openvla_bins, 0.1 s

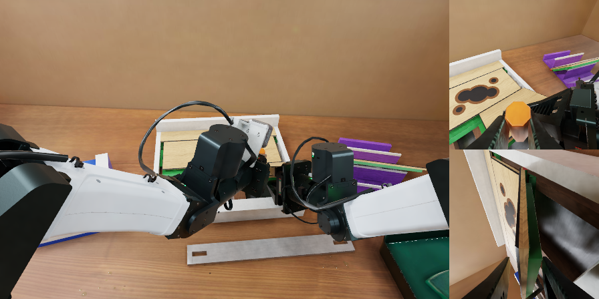R 106 60 675, -45 -17 88, 3 98 21, 34. L 69 17 603, 52 -27 81, 84 33 -43, 18. Camera 590, 3 -72 -69

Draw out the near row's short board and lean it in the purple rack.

128 128 127 128 128 128 81 128 128 128 129 129 128 5
